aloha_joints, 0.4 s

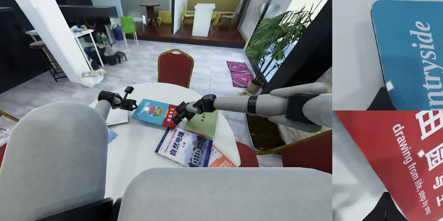R joints -54 29 -77 -80 -29 0 -35, 542 -20 39, 30 32 -90, 59 68 44, 0. L joints -14 30 -1 -90 14 54 -43, 613 259 52, 49 -46 -74, -43 -87 25, 0. Torso joints 580. Base. Camera 64 60 590, 69 0 -72, 0 -100 0
[-0.236, 0.515, -0.013, -1.576, 0.240, 0.934, -0.744, 0.00, -0.940, 0.499, -1.351, -1.400, -0.513, 0.008, -0.618, 0.00, 0.580, 0.000, 0.000, 0.000]

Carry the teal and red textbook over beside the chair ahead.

[-0.270, 0.392, -0.032, -1.510, 0.213, 0.954, -0.653, 0.00, -0.921, 0.463, -1.239, -1.179, -0.593, -0.225, -0.592, 0.00, 0.580, 0.000, 0.000, 0.000]
